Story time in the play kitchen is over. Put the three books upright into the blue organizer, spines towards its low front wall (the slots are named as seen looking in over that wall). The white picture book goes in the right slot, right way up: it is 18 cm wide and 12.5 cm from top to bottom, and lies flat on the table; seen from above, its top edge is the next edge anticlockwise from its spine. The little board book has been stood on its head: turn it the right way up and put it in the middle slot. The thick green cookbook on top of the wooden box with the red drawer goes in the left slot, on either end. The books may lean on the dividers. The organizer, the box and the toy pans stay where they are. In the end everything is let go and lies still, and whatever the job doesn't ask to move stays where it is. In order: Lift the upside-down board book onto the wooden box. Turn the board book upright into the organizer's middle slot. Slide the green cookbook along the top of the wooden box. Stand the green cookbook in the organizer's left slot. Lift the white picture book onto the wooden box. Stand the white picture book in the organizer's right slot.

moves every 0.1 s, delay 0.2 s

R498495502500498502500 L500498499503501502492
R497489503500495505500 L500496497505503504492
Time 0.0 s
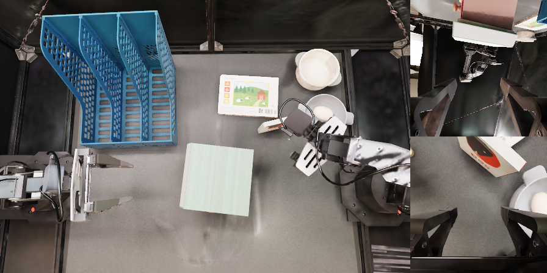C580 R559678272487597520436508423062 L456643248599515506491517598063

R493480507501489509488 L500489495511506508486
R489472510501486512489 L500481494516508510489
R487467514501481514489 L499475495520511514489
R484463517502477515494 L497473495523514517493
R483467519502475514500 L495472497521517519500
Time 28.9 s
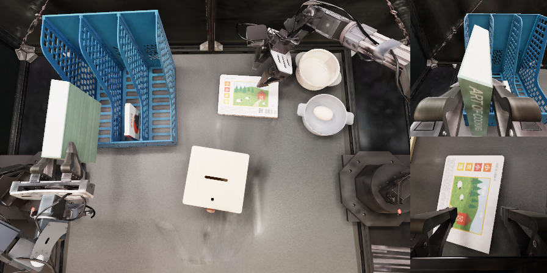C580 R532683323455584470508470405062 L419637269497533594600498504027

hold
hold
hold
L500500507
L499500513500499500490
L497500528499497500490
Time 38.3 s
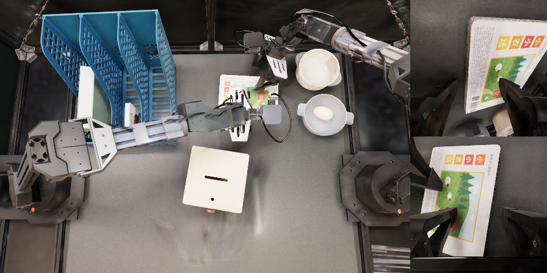C580 R531692324454584470508470405062 L524693301535588532493468595058

L497510499
L497510499
L496510499
R500500498 L496508501
R500499497 L496506502
R500499494 L497503506
R500497492 L498499509
R500498490 L498499513
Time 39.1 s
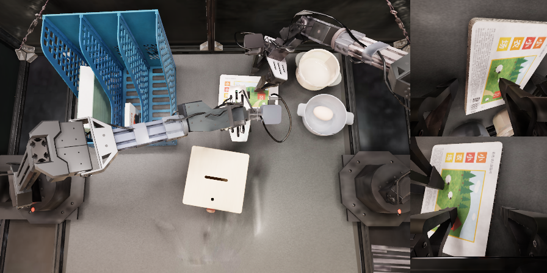C580 R532692323454584470507470405062 L524693301534588532494468595058

R498497489 L499498516
R497497489 L501499517
R497497490 L501499517
R497498489 L501499518
R496497486 L500498521
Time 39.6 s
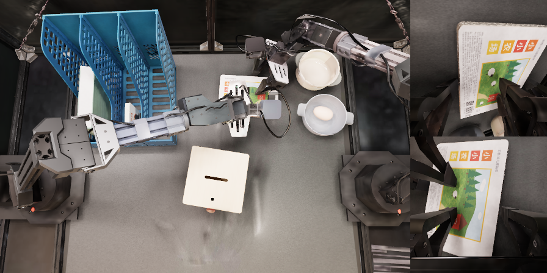C580 R532692321454584471506470405063 L524693304532590530495469595058

R495497486 L499498523
R494497486 L497499524
R493494488499497501500 L496494524501497499500
R493492488499497500500 L495491524501497499500
R493486488499497501500 L495483524501497499500
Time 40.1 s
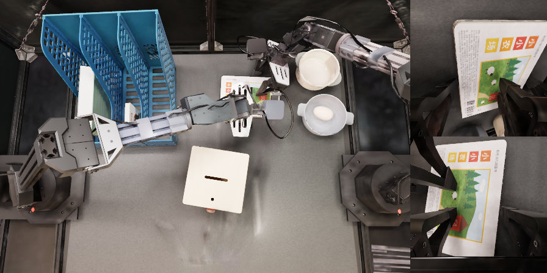C580 R533692320454584472505471404063 L525693303533590529497470595059

R493481488499497500500 L495477525502497499500
R493475489499497500500 L496469525502497498500
R492471490499497501500 L497462526503497497500
R491469491500496501500 L498456526503496496500
R491468492500497501500 L499450527504497495500
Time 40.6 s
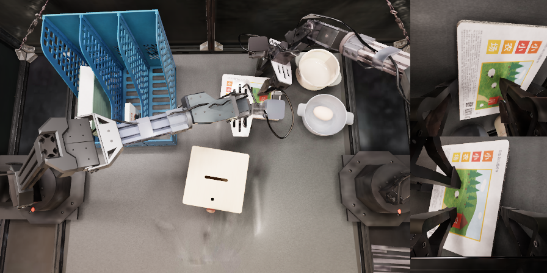C580 R534687319454584471504470405063 L524691303530592527498472596059

R491472491500497501500 L499453526503497495500
R491476491500497501500 L499457526503497495500
R491484491500497501500 L498464526504497495500
R491488491500497501500 L498469526504497495500
R491491491500496501500 L498473526504497495500
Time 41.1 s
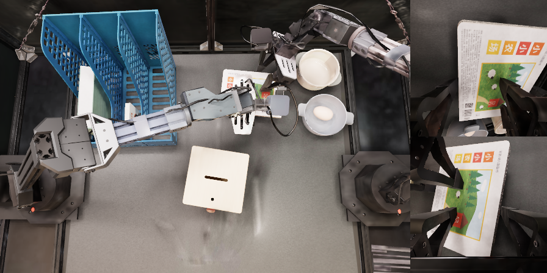C580 R534679319454584471504470405063 L524683303529592527498472596059

R491492491500496501500 L497472527504497495500
R491492491500497501500 L498473526504497495500
R491492491500497501500 L498473526504497495500
R491493491500497501500 L498473526504497495500
R490492491500497501500 L498473526504497495500
R490488489500496501500 L497470523504496495500
R490484487500496501500 L498465522504495495500
R489475481500494501500 L497455516504494495500
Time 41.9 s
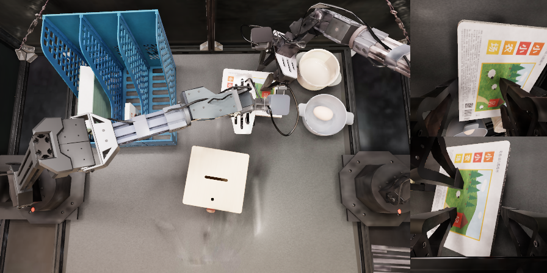C580 R534679319454584471505470405063 L524683303529592527498472596059

R488468476500492501500 L498448510504493495500
R485461469500489501500 L497441502504491495500
R484457464500488501500 L497437496504490495500
R483458459500487501500 L495437492504489495500
R482460456500487501500 L493440489504489495500
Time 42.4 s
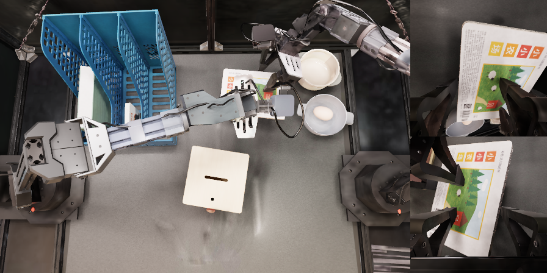C580 R533668314456584469511470405063 L524672297526592529491472596060

R481465452499486501500 L491444487505488495500
R480467451500486501500 L489448484505488496500
R479473448500486501500 L487455482504488496500
R478476447500486501500 L486460482504487496500
R477482445500486501500 L483468480504487496500
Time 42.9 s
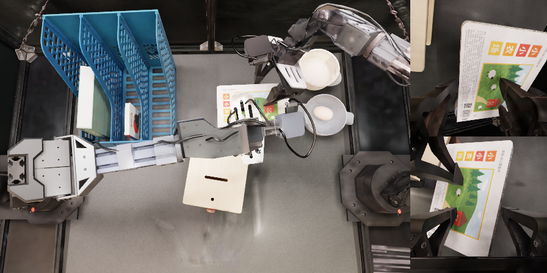C580 R528655298462584463525470408063 L521658280522591534477471593060

R476488444499485501500 L481478480504486497500
R476495444499485501500 L479487479504486498500
R475500444499485501500 L478494480504486499500
R477505449499487500500 L479498485504487499500
R479510453498488500500 L480502489504488499500
